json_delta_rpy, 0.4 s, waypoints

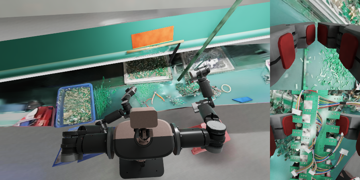R 528 -566 107, 21 -21 -96, -86 -51 -7, 63. L 577 54 38, 68 -12 -73, 39 -78 50, 13. Camera -112 32 1308, 47 -1 -88, -5 -100 -2

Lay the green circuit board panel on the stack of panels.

{"right": {"position": {"x": -1.1, "y": 0.7, "z": 3.1}, "grip": 0.93}, "left": {"position": {"x": 1.8, "y": -0.6, "z": 3.3}, "rotation": {"roll": 0.2, "pitch": -0.1, "yaw": 0.1}, "grip": 0.13}}
